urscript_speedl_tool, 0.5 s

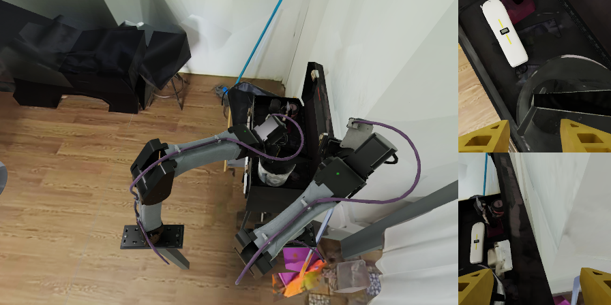R 325 589 380, 28 52 81, 94 1 -33, 62. L 143 736 458, 37 80 48, 81 -3 -58, 34. Camera 908, 1 86 51, 100 -1 0

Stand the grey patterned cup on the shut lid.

speedl(in_tool([-0.003, -0.002, -0.001, 0.01, -0.02, 0.01]), a=5) # right
rq_move(82) # right
speedl(in_tool([0.000, 0.003, -0.001, -0.01, 0.01, 0.01]), a=5) # left
rq_move(161) # left
